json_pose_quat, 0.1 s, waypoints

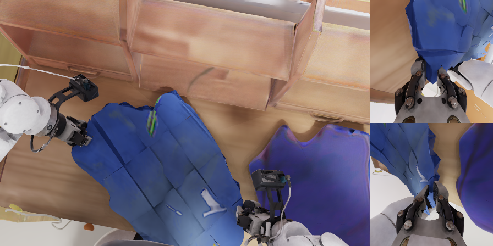R 247 -142 108, 28 49 -82, 16 -87 -47, 9. L 349 241 98, -3 -46 -89, -44 -79 43, 9. Camera 215 -17 1165, 19 4 -98, 18 -98 0
{"right": {"position": [0.247, -0.142, 0.108], "rotation": [0.252, -0.954, -0.041, -0.157], "gripper": 0.009}, "left": {"position": [0.349, 0.241, 0.098], "rotation": [0.235, 0.945, -0.223, 0.039], "gripper": 0.009}}

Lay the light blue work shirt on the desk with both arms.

{"right": {"position": [0.239, -0.151, 0.047], "rotation": [0.256, -0.954, -0.040, -0.151], "gripper": 0.000}, "left": {"position": [0.350, 0.248, 0.034], "rotation": [0.241, 0.944, -0.223, 0.036], "gripper": 0.000}}
